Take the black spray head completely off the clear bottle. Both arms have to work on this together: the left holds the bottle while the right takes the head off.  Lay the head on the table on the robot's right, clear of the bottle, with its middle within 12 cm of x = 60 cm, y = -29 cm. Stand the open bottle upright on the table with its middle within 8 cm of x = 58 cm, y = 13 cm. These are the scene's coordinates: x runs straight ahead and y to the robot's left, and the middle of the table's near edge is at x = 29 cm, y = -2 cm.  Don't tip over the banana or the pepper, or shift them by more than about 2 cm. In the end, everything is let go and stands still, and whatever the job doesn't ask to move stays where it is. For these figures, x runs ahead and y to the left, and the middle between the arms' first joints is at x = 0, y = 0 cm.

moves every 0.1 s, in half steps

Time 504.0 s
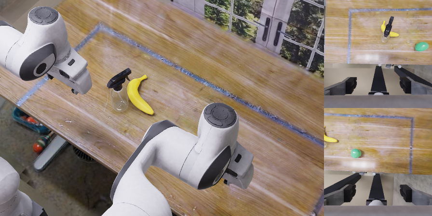C559 R533787374503600500584498446078e467702277 L430787444498600502582502443078e365702348

R491504515 L499508508494494499500
R479506530500504500500 L499516514488486497500
R465510551500506500500 L500526526480480494500
R461512559500506500500 L501528530476476494500
R474508542 L502520522484484497500
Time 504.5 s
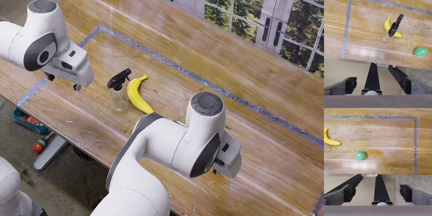C559 R527788382503600500583498444078e470700282 L429791448502599490589493455078e369698357

R474508542500504502500 L500518520484486497500
R469508549500506502500 L500520520482480494500
R465510551 L498522524482482496500
R467512551500506500495 L502522526484484497500
R469510549502508500495 L504520522482480494500
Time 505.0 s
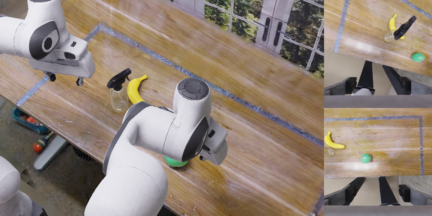C559 R518791394502600500580498440071e474697291 L429797453509596475595484473078e376696369

R468508547 L498520520482482494500
R465512549500504502500 L498524524482484496500
R467510551500506502500 L504522524480480496500
R468510547 L500518524484484497500
R467510549500506500500 L500522524484484495500
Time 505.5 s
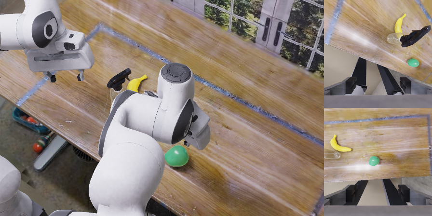C559 R510793406501600500577499437072e478696301 L428803459517591463597478492078e382695382

R469510551500508500500 L504520520480480494500
R468510547 L500520522482482494500
R467512549500504500496 L504522524482484496500
R469510551500506500500 L510520521482480494500
R470508547 L504520520484482495500
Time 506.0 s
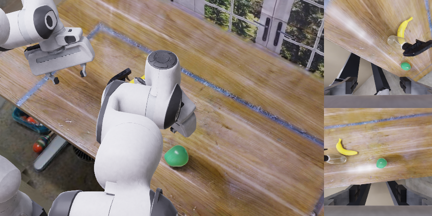C559 R501796418501600500574499433065e481696310 L429809464529583453596475513078e387697393

R467512549498506500500 L504524522484482495500
R469510551500508500500 L510522521480480494500
R468508547 L506520521482484496500
R467512549500504500500 L508524521482484496500
R469510551500506498500 L514520519482480494500
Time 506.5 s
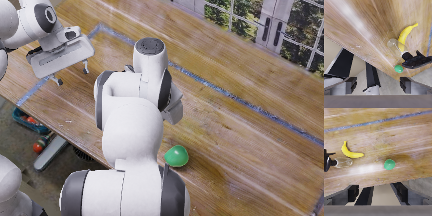C559 R493798430501600500571499429066e485697321 L431814469540574446591475533078e392701404

R467510549 L511520517484482495500
R467512549500504500496 L510524519484482497500
R469510551500506500500 L516520520480480494500
R468508547500506500500 L513520517484484495500
R466512547498506500500 L512524519482482494500
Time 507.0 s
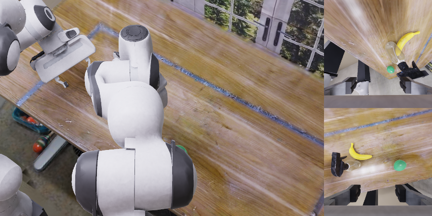C559 R484801442501600500568499426061e489701333 L434820473552564444583478551078e395706414

R469510551500506500500 L520520518480478494500
R470508547 L517520516484482495500
R468512547498504500500 L516526518484484497500
R467510551498506500500 L525520516482480496500
R467508549 L519520516484484495500
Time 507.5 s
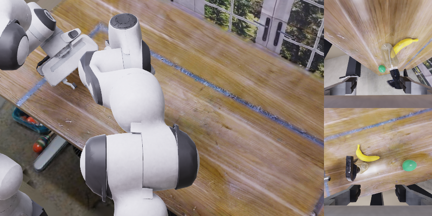C559 R476803455500600500565500424061e491706344 L439826476564553445572485568078e398712422

R467512549500506500496 L517524516484482495500
R472508548500508500500 L520520518482480494500
R470508547 L519522516484482495500
R472510540498504498500 L517522514486486497500
R483506533 L515514513486486497500
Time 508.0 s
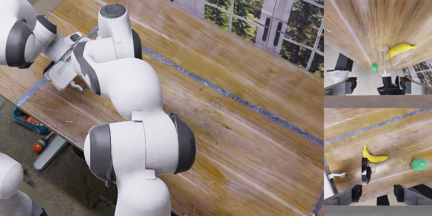C559 R469806465500600500561500421056e490713354 L443831480574544449560492580078e399717428

R481504528 L513512511488488497500
R484506525500502500500 L511514509490490497500
R488506519 L509510507492492497500
R493504515 L507506507494494497500
R491502513500502500500 L505506507496494498500
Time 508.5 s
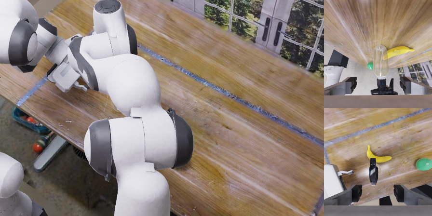C559 R465807470500600500560500420056e489716359 L445833481579539452553497585078e399720431

R491504515 L505508507494494497500
R491506513 L506510505494494497500
R491504513498502500500 L505508507494494497500
R495502510 L506504505
R499500506 L504502502
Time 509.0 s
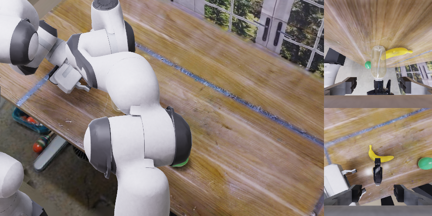C559 R464807473499600499559500419056e489719361 L446835482581536454549500587078e399722433

hold
hold
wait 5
R500512500500500498494 L513510493
R502524500500500498494 L527520486
R502538502500500500489 L544532476
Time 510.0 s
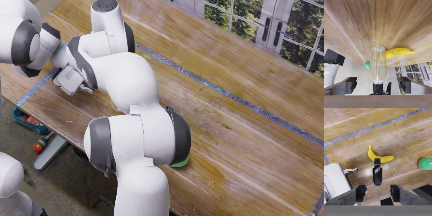C559 R464810473501600499559499419045e489720362 L450837481581535454549500587078e401723433

R502540504 L549534472
R502528502502498500494 L536524479
R500522500 L530518483
R500518498502500500494 L526512484
R502520500500500500494 L528514482
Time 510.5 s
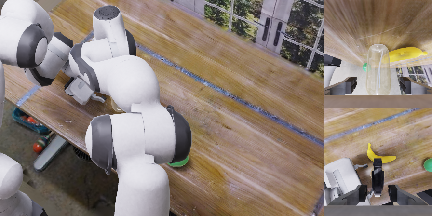C559 R464817473500600499560499420033e489722364 L459843475581535454549500587078e405725434

R500518500 L523512486
R500512500500500500505 L515510491
R500508502 L511508493
R500508500 L511506491
R500510500 L513506491
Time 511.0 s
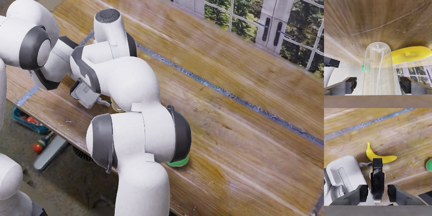C559 R464820473500600499560499420034e489723365 L463845473581535454549500587078e406725434

R500510500 L513506491
R500510500 L511506493
R500506500 L507506495
R498502500502500500494 L502504498502500502494
R500500500502500500494 L500502498502500502494
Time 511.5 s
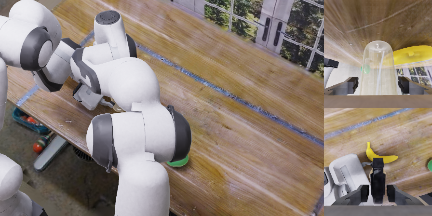C559 R464822473500600499560499420027e489724366 L465846472581535454549500587070e407726434

R500500498500500500489 L500500498502502500489
R500500498500500500489 L498498498500500500489
R500498498500500500489 L498498498500500500489
R500498500500500500492 L498500500500500500489
R500500500500500500495 L498500500500500500494
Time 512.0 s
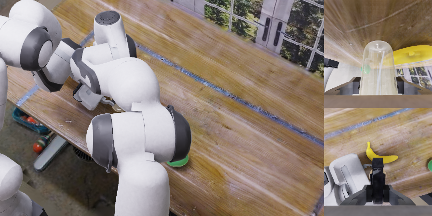C559 R464822473500600499560499420016e489724366 L465846472581536454549500587057e407726433

R500500500500500500495 L498500500500500500494
R500500500500500500495 L498500500500500500494
R502500500500500500504 L500500500500500500504
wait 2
R502500500500476500500
R502500500500452500500
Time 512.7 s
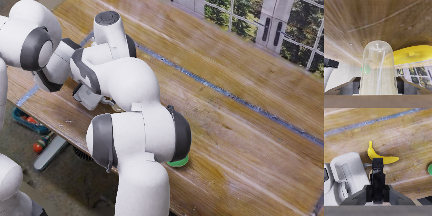C559 R464822473501600499569499428016e490724366 L465845472581535454549500587057e407726433

R502500500500428502500
R502500500500412502500
R502500500500406502500
R502498500500404500500
R500498500500406500500
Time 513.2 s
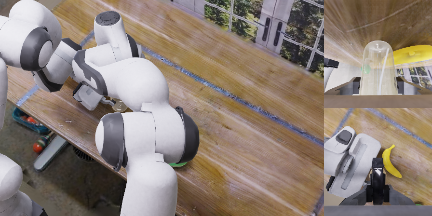C559 R464822473500600500600500503016e494725366 L465845472581535454549500587057e408726433

R502498500498408500500
R502498500498416500500
R502500500498420500500
R502498500500440500500
R502496500500458500500
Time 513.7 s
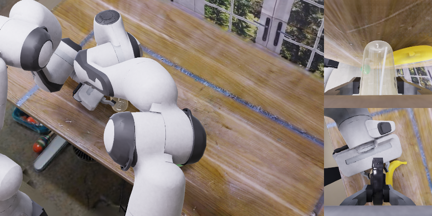C559 R464821473501600500575499566016e498726366 L465846472581536454549500587057e408726433

R502492500498468500500
R502488500498472500500
R504474500498484500500
R502466500
R506446497
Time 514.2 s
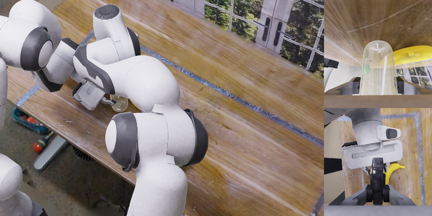C559 R465815473501600500564499577016e498724364 L465846472581536454549500587057e408726433

R505434494
R509422489
R511416487
R513414485
R513414485
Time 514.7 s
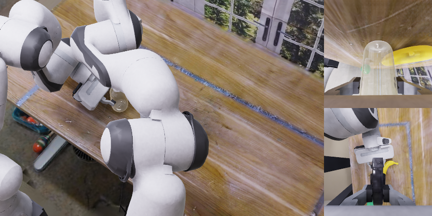C559 R468794470501600500564499577016e497716357 L465845472581535454549500587057e407726433

R507420491
R500424496
R496456500
R496488500
R496508502
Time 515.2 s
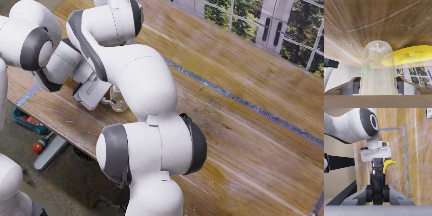C559 R469782469501600500564500577016e496713353 L465846472581535454549500587057e408726433

R496506504
hold
hold
hold
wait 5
R525500490496502496500 L500492500
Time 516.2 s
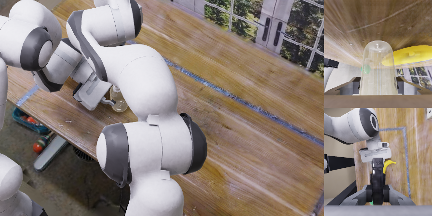C559 R469782469501600499564500577016e496713354 L465846472581535454549500587057e407725433

R550500480491504489500 L500482500
R571498474487504483500 L500474500
R569498472488504481500 L498472498
R567498474490504481500 L498474498
R567506474490504481500 L498472498
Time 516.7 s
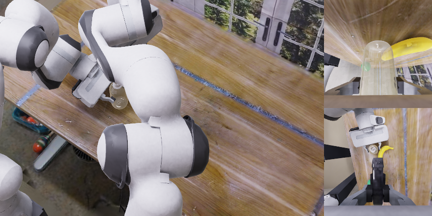C559 R486782463515598488567499574016e497712352 L465840472581536454549500587057e406722431

R567514474487504483500 L500468500
R565518474487504483500 L500468500
R539510485493502489500 L500480500
R535516485493502487500 L504482502
R546528480489504485500 L510480503
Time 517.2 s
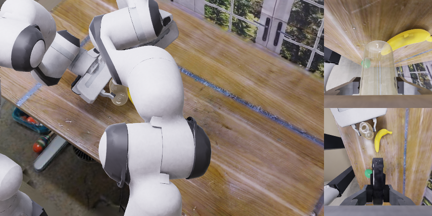C559 R499786458527594478569497573016e498712352 L466834472581536454549500587057e405719428

R564538476488506481500 L516470505
R539524489495504490500 L510480503
R533518487493502487500 L514490505
R542522482491504485500 L521496508
R562538476488504481500 L531490513
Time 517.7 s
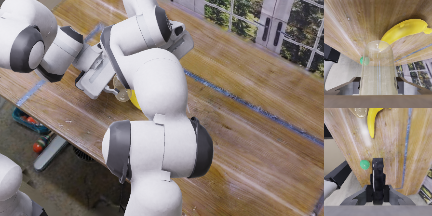C559 R510792453536588470571495570016e499714354 L469830473581536454550500587057e405717426

R539528489493502489500 L521494508
R535522487493502489500 L519498508
R544520482491504485500 L523502510
R564536476488506481500 L535500515
R537528489493502489500 L525500510
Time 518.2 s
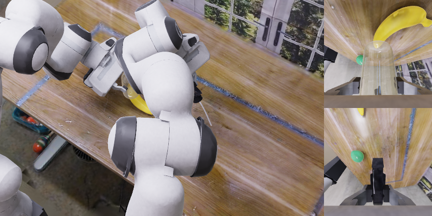C559 R524802448546579460573493568016e501717357 L477830475581536454550500587057e408719427

R533520489493502489500 L521500510
R544518484491504485500 L523500510
R564536476488504481500 L535500513
R539530487493502489500 L525502508
R533520489495502488500 L521500510
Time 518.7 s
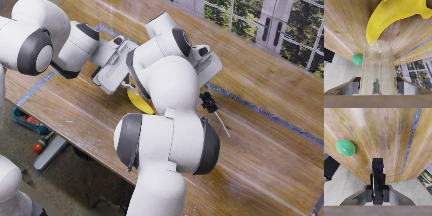C559 R535808444552571453574491567016e503721361 L482830477581536453550500587057e410721428

R542516484491504485500 L523500512
R562536476488504481500 L535498515
R539532487493502489500 L525502508
R535520491493502489500 L521502508
R541516486491504485500 L523500512
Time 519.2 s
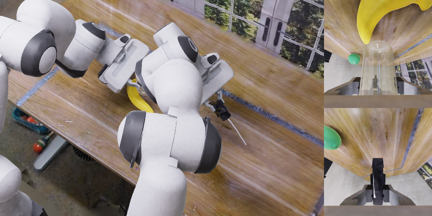C559 R544813440558561446574487566016e505725364 L488830479581536454550500587057e412723429

R562534478488504481500 L535500515
R539532487493502489500 L523502508
R535520489493502489500 L517506508
R541516486491504485500 L519510510
R562536478487504483500 L529514513
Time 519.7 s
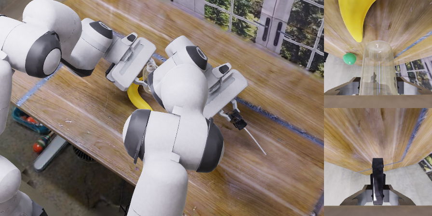C559 R559821434564546438575483564016e507732368 L494831481581536454550500587057e414726431

R541532490493502489500 L521512508
R535518491495502490500 L512514505
R541514486491504485500 L507518507
R560536475487504483500 L511528507
R541534488493502489500 L512518505
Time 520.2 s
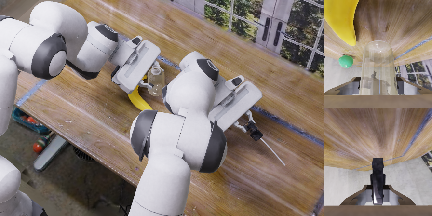C559 R570828430566533433575480563016e510741373 L497836482581536454550500587057e417731433

R535522491493502489500 L506516505
R541516488491504487500 L502518504
R560538477487504483500 L502530502
R541534488493502489500 L504520502
R518530498497500494500 L504510504
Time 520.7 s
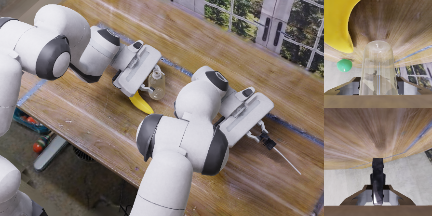C559 R581836426567520429574477563016e513752377 L498842482581536454550500587057e418734435

R506528503498500496500 L504508504
R512546495 L502514502
R517544493498502496500 L502514502
R512522499 L502506504
R506514503 L502504504
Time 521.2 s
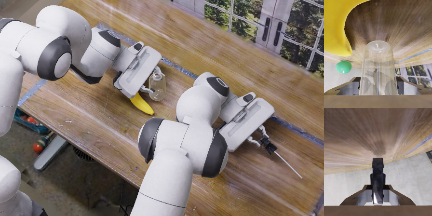C559 R583844426567518428574476563016e513760379 L498844483581536454550500587057e418736436

R500518500 L502506502
R500522500 L502506502
R500518500 L502504502
R502514500 L502504504
R502516500 L502506502
